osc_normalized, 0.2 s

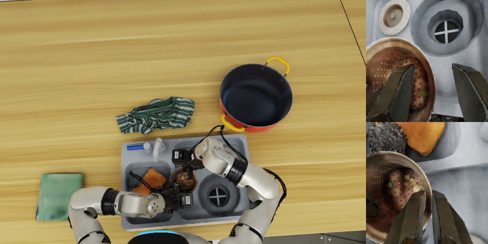R 271 -46 169, -6 43 -90, 99 -9 -11, 7. L 193 -56 157, 26 -63 -73, -95 -3 -32, 34. Camera 30 -37 1081, 40 -1 -92, -5 -100 -1

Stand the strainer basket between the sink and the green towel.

[0.000, 0.000, 0.000, -0.002, 0.002, -0.004, 1.00, 0.006, 0.002, 0.003, 0.001, -0.008, -0.001, 1.00]
